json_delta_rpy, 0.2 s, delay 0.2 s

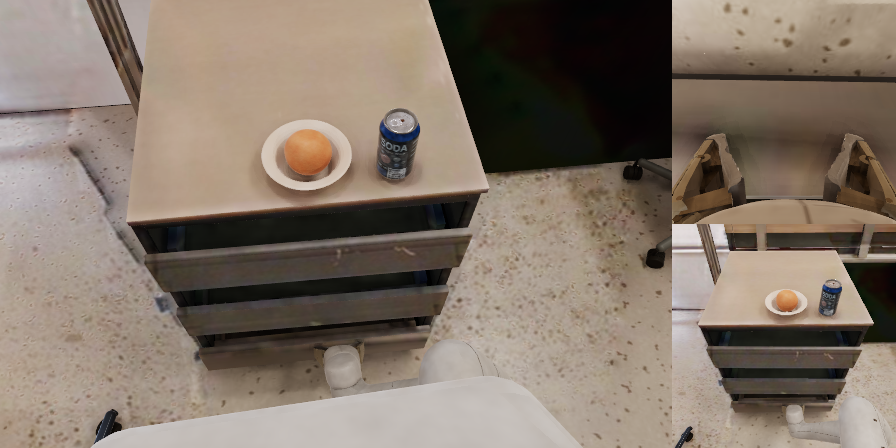R 630 -89 -664, 58 -1 -81, 2 100 0, 105. Camera 135 -2 760, 53 -8 -84, -15 -99 0

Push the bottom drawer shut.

{"arm": {"position": {"x": 3.8, "y": -0.1, "z": -0.4}}}
